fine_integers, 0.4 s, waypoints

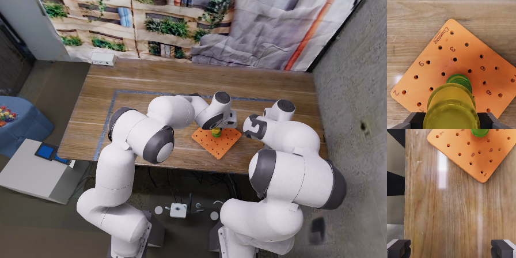R 429 -359 175, 0 0 -100, 100 -1 0, 76. L 494 -122 115, 2 0 -100, 0 -100 0, 45. Camera -104 -27 1222, 47 2 -88, 7 -100 2
42859,-35889,17537,-22287,-22130,-96,7618,49403,-12197,11541,-31373,-27,-246,4472

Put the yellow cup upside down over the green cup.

43060,-35892,17437,-22284,-22114,-77,7800,50127,-13459,9344,-31437,-54,-42,3736
